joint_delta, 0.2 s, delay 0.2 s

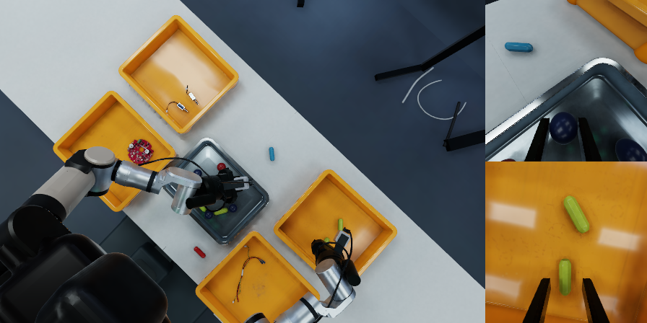R joints -46 -41 2 -48 -47 63 -115, 441 -421 34, 26 5 -97, 22 -98 1, 38. L joints -48 27 -58 -87 10 45 50, 381 -31 37, 51 -40 -76, -61 -79 0, 33. Camera 410 -26 1190, 4 4 -100, 70 -72 0

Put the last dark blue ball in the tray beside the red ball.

R467518503585497460462497 L504487495535491473501492
